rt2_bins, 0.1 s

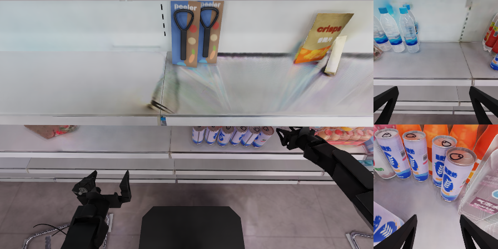R 561 -392 95, 84 22 -50, 27 -96 2, 59. L 347 265 187, 94 1 -35, 1 -100 -1, 99. Base. Camera 218 23 717, 51 0 -86, 0 -100 0

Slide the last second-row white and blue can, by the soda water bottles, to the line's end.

0 131 126 128 127 128 123 104 128 128 128 128 128 128 2 128 128 128
